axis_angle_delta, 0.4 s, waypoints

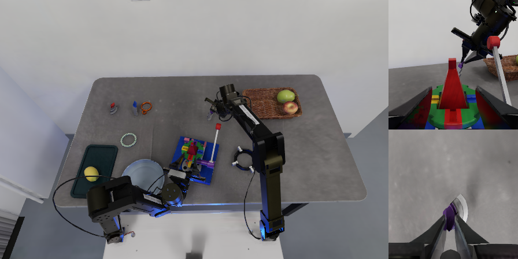R 535 -115 123, 52 32 -79, -26 -82 -50, 9. L 261 2 175, 96 -28 2, -29 -96 1, 46. Camera -121 -34 986, 53 2 -85, -1 -100 -3

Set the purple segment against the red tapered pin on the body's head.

right position: -4.2 3.8 3.6; rotation: -0.42 -0.11 0.90 24.3; gripper: 0.0
left position: -1.6 1.8 5.4; rotation: 0.95 0.07 -0.32 18.7; gripper: 4.7
